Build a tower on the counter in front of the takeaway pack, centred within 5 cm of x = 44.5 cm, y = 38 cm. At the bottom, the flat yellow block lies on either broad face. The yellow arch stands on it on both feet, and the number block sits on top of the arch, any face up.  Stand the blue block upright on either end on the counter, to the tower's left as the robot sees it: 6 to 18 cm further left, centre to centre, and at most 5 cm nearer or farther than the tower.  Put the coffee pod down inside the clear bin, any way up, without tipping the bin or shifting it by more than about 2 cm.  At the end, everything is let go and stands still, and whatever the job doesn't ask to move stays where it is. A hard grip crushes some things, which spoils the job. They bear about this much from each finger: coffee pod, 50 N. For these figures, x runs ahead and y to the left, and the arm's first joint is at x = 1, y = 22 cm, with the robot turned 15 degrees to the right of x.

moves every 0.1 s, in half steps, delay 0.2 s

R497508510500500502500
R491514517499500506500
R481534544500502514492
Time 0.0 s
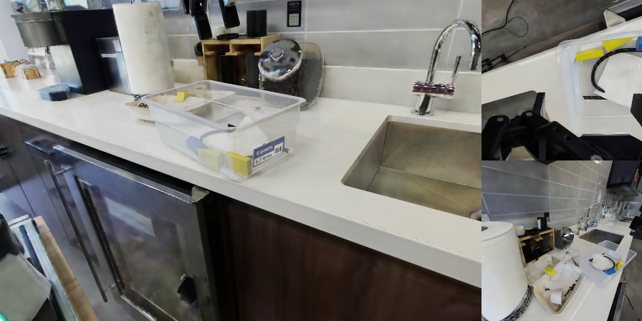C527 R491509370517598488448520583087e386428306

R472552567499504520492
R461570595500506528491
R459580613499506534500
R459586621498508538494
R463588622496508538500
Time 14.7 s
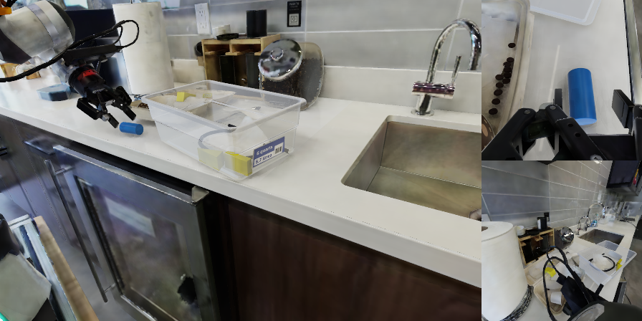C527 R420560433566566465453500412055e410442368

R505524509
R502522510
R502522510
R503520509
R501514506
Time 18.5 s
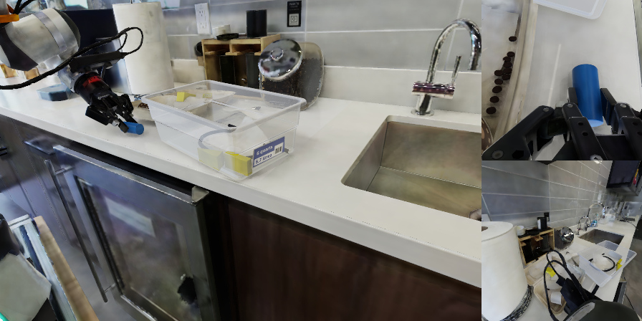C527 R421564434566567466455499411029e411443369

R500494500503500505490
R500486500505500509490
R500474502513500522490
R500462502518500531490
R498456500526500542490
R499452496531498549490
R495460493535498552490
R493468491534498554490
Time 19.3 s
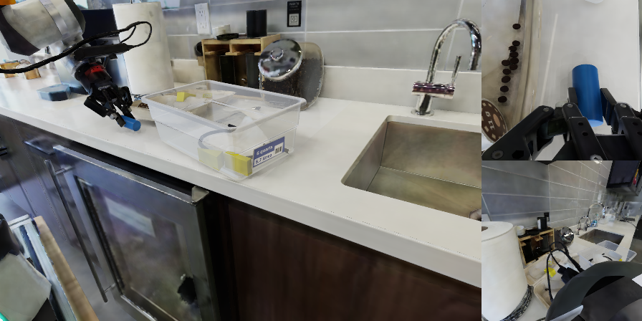C527 R417559439544586475453498412029e411436358

R490476488535498552490
R487482490535498552490
R485484494535498552490
R484486496535500552490
R479488503535500552490
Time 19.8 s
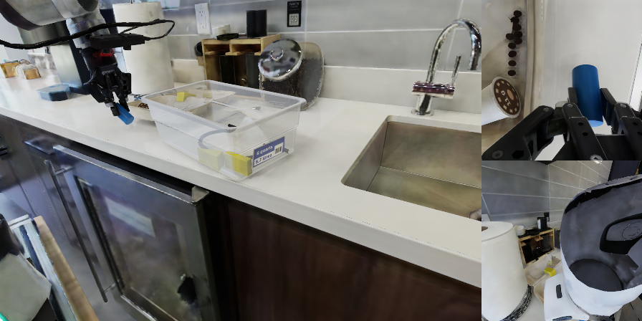C527 R413554441510599493454498411029e408429343

R474492510535500552490
R463498519534500554490
R454502523534500554490
R449504529532500553490
R445508532530500553490
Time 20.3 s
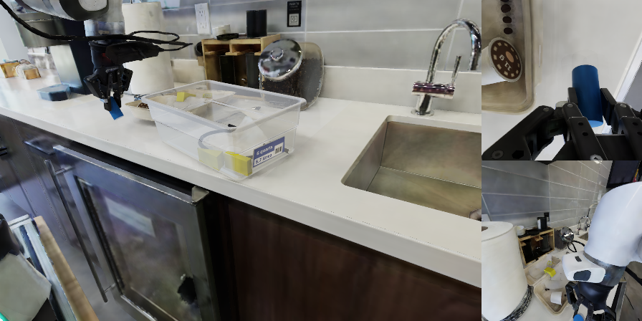C527 R405551446471594516453500412029e406427338

R451518529525498546490
R456526526520498539490
R467534515512496528490
R476536513507496519490
R485534508502496512490
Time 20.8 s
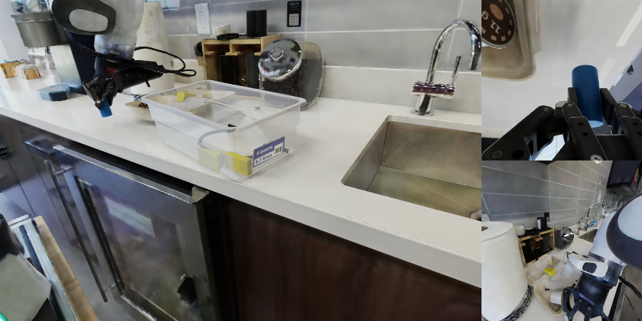C527 R397552451447578533451503413029e409428341

R491532507501498508490
R495528505499498506490
R497524506
R499522506
R501518506
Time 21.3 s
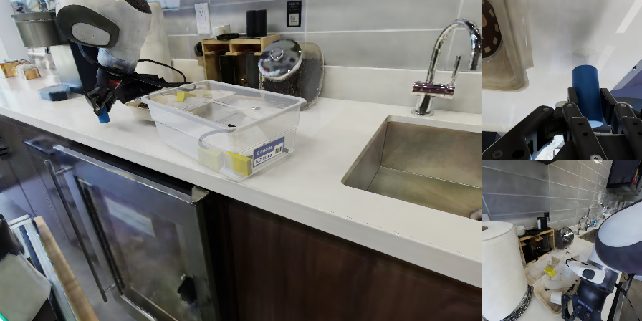C527 R395556452443575533453503412029e412430345

R501516504
R501514504
R501514504
R501514504
R501514504
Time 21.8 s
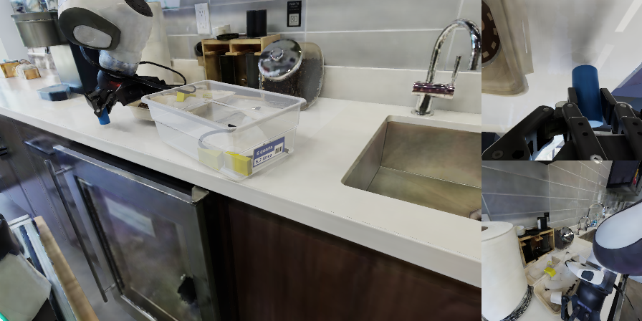C527 R395557452442575533453502412029e413430346

R502512502
R500510502
R500506502
hold
hold
hold
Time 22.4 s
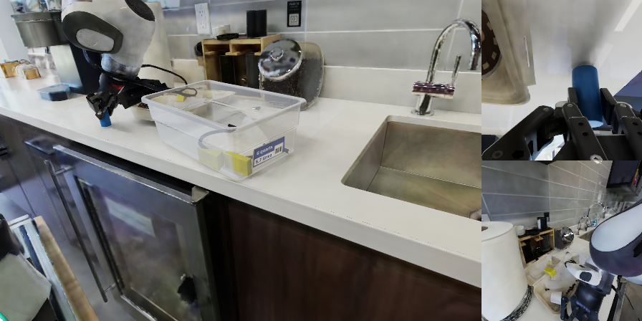C527 R395559452442574533453501412029e414431347

hold
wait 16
R499500496
R499500496498500500529
R499500496498500500529
R499500496498500500529
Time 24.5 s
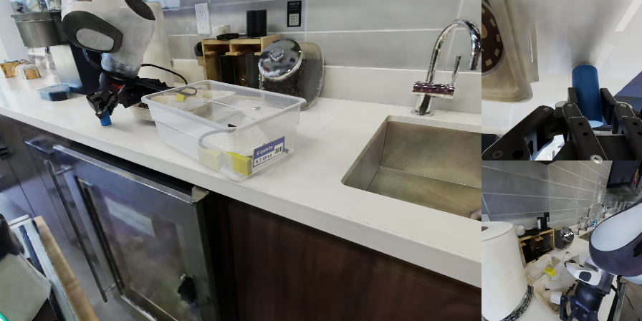C527 R395559453442575533453502412029e414431347

R499500496498502500521
R503492494500502500511
R505484495
R516464490
R524444485
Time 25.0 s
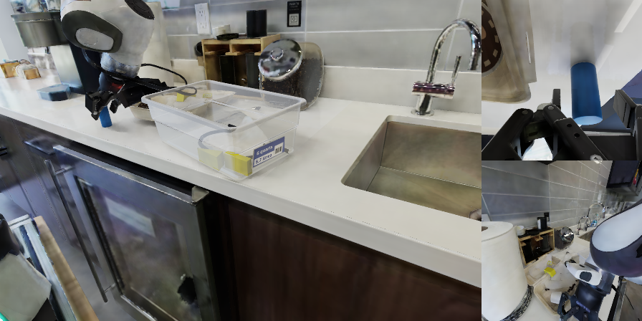C527 R395558452443575533452502412058e412430345

R535426483496504501500
R541416480494510501500
R546420487486522500500
R548430493480534499500
R548444501472546498500
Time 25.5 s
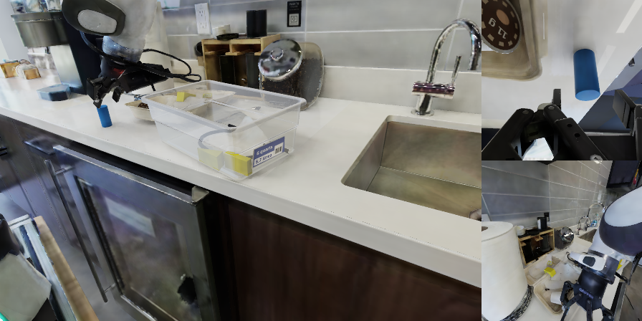C527 R402547451445576534448500414058e409428339

R549456509468554497500
R552470518466558495500
R554478528466562495500
R555492541466564495500
R553502549466564495500
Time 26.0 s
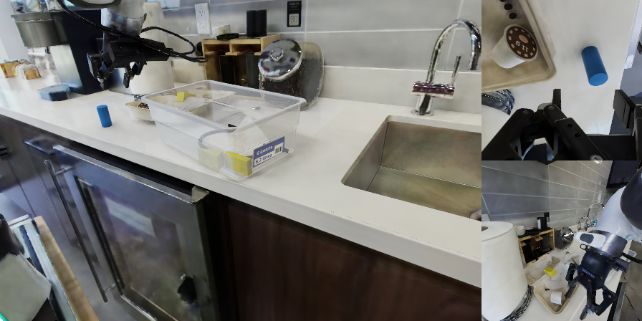C527 R411539451459585533423488437058e404426332

R552514556466564495500
R551522562468564497500
R547528566470558499500
R545530565474554500500
R533526560481540503500
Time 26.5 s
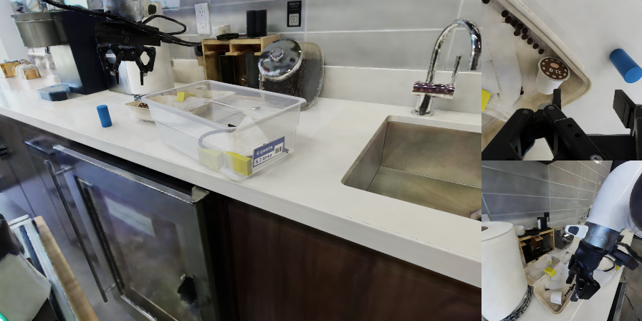C527 R422539455480595525403485480058e407427336

R522522552485530504500
R512514540491518507500
R505510531495508507500
R500506524497504508500
R499506520497500506500
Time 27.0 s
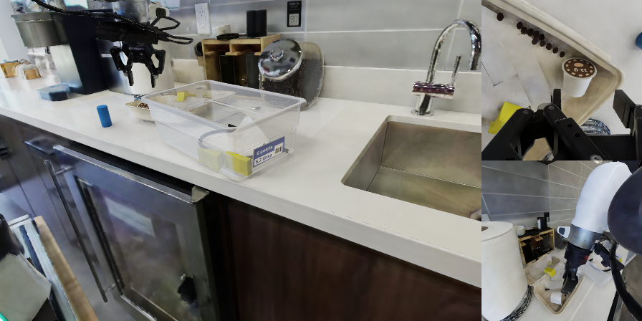C527 R426542460485596521401485497058e411428341

R499506518497500506500
R499506518497498506500
R500506516497498506500
R500506514
R499504508
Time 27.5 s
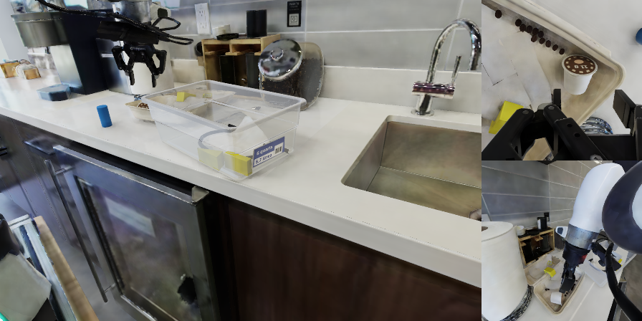C527 R426542462483596520401483498058e413429343

R497502504
hold
R499498496
R499496496
R501498494
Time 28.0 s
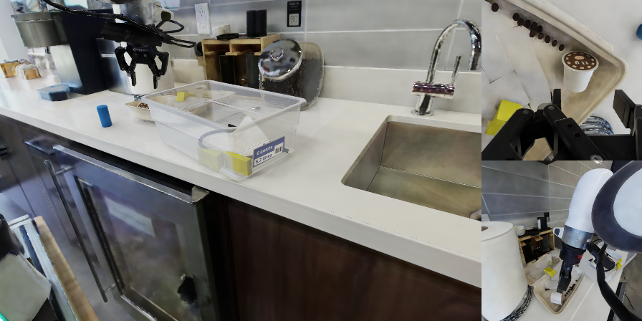C527 R426543463482596520402482498058e415430345

R501498494
R501498494
R501498494
R501498494
R501498494
R501498494
R501498494
R501500494
R501502494
R501502496
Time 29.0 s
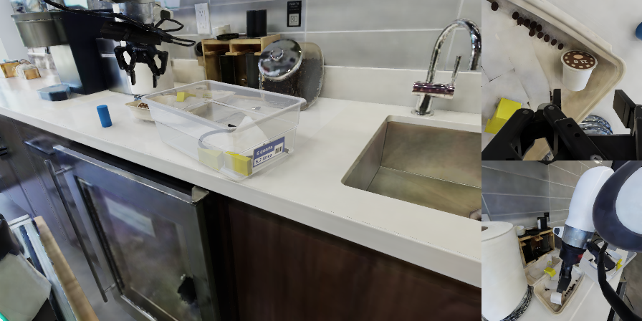C527 R426542463482596520402482497058e414430345

hold
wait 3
R500508502
R497516504502502500500
R495536507502504500500
R492554515502506500500
